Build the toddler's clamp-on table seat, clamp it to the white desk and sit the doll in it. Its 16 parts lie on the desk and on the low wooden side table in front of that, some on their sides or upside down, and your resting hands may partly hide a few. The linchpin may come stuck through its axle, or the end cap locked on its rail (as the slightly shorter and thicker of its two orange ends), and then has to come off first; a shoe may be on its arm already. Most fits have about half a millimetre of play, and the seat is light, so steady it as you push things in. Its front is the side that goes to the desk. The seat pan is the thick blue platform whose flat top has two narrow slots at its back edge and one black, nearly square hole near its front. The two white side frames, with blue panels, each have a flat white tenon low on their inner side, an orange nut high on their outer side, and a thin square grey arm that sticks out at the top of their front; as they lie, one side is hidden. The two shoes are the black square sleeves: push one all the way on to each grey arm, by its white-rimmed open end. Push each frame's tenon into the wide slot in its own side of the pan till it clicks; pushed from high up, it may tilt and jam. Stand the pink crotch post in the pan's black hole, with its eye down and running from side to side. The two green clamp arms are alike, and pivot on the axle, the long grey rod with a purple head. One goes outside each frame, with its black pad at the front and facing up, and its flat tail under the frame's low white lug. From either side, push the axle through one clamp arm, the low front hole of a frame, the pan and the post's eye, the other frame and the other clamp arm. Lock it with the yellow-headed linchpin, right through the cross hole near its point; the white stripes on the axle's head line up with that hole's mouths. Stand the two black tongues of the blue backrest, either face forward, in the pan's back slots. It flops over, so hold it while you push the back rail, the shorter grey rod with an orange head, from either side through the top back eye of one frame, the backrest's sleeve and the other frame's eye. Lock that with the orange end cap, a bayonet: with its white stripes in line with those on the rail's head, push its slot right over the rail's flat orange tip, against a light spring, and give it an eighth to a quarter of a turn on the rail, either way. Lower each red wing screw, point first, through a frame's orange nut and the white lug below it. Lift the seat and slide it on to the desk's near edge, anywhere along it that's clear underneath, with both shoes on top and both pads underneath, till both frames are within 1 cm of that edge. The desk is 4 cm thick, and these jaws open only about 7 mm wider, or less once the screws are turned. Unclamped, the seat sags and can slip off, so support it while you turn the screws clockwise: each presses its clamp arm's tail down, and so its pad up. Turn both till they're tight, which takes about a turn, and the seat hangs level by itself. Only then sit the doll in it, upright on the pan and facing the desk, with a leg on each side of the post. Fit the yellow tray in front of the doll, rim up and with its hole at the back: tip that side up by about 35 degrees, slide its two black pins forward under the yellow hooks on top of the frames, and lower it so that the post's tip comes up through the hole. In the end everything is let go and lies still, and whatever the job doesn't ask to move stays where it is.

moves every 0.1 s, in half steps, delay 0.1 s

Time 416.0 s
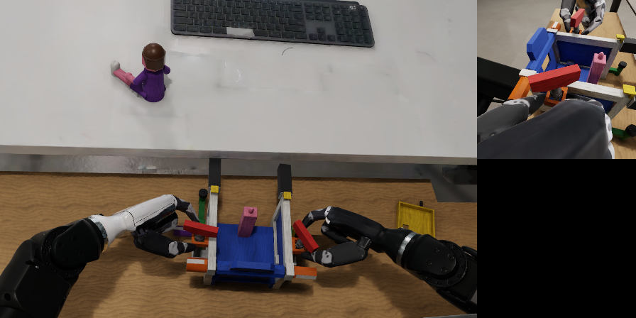C554 R546689345415548479476501597024e630647290 L504688346585549479524500597024e448651274

R502504500
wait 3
R502488502500496500490 L502486498500496498490
R506474506500494500490 L502472496502492498490
R501464508500492500490 L499466492502492498490
R499462510502492500490 L494462494502494498490
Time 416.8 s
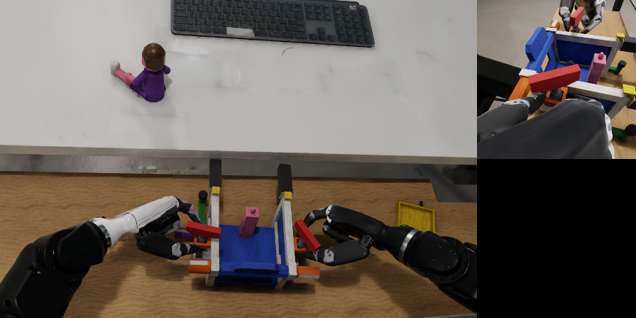C554 R546688345416548476474502597024e630646291 L505687345585549481521501598024e447652272

R479460511504494502490 L474460498504494498490
R461462509 L458462499
R469472506e490488525 L468474502
R470476504e492486525 L468478502
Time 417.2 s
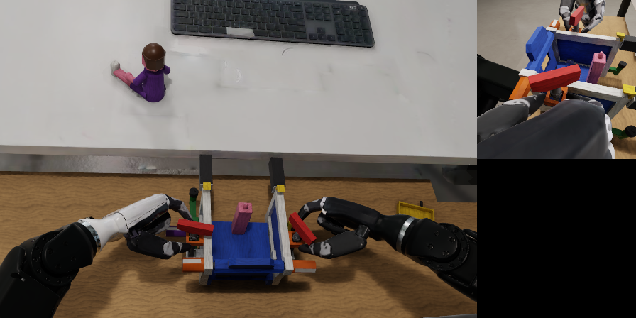C554 R542683345417548473471503596024e630644295 L501682343586549484517501598024e443650268

R470476504 L468476502
R466474506 L466474502
R478480504 L476480504
R482482505 L482484503
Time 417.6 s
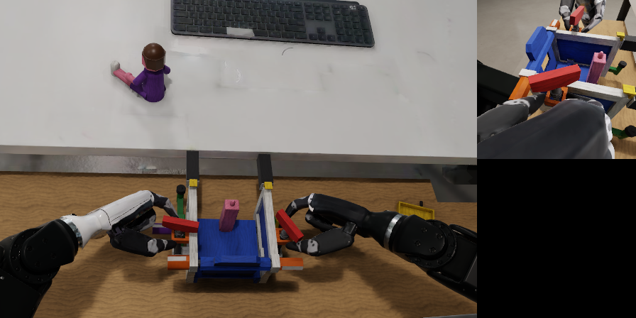C554 R537681345417549473470502595024e627643298 L496680343586549485517501599024e440648267

R482484505e496482524 L482484503
R482482505e498476530 L480482503
R484480505 L482480503
R485480507 L484480503
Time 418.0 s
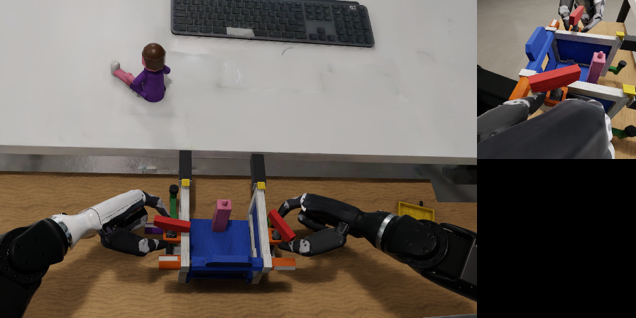C554 R534681345417548473471503596024e626641301 L493679343586549485517501599024e439647266

R484480505 L482482503
R486482505 L484484503
R490484505 L490484505
R496486506e501486512 L494486506
